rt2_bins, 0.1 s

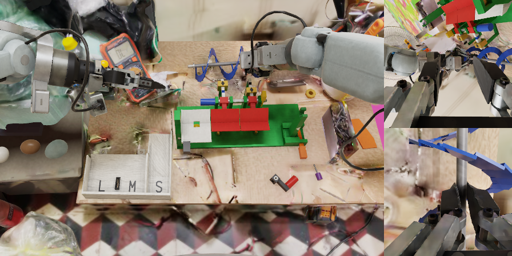R 710 -94 45, 49 39 -78, 82 9 56, 10. L 504 130 231, 12 -87 -49, 50 48 -72, 35. Camera 103 46 844, 44 1 -90, 1 -100 -1

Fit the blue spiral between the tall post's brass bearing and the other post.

0 123 127 141 128 128 128 255 128 128 128 128 128 128 156
